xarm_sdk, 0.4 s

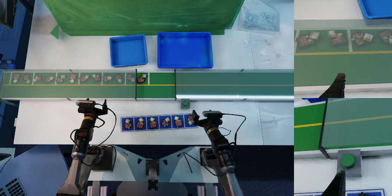R 207 -251 155, 76 17 -62, 6 -98 -20, 83. L 253 286 174, 82 -5 -57, -4 -100 2, 82. Camera 13 2 1231, 24 3 -97, 2 -100 -2
right.set_servo_cartesian([206.7, -251.3, 155.0, -162.2, -49.2, -10.4])
right.set_gripper_position(705)
left.set_servo_cartesian([253.0, 285.7, 173.7, 177.7, -55.4, -0.7])
left.set_gripper_position(698)

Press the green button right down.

right.set_servo_cartesian([225.0, -227.5, 137.2, -169.2, -29.8, -3.8])
right.set_gripper_position(601)
left.set_servo_cartesian([305.5, 265.5, 155.8, 174.6, -36.0, 2.7])
left.set_gripper_position(591)
